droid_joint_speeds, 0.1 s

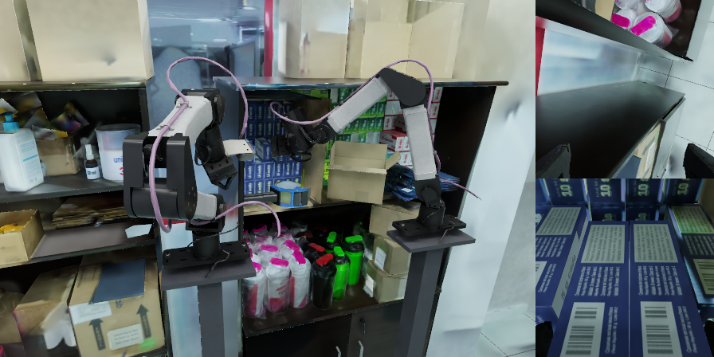R joints 53 107 64 14 49 23, 388 -4 184, 95 1 -32, 1 -100 0, 81. L joints -20 27 41 -71 2 58, 131 256 180, 50 -22 -84, -86 -24 -45, 61. Camera -695 352 460, 91 -25 -33, -26 -97 1

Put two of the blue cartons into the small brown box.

[0.00, 0.00, 0.00, -0.01, 0.00, 0.02, 0.09, 0.00, 0.00, 0.00, 0.00, 0.00, 0.00, 0.33]
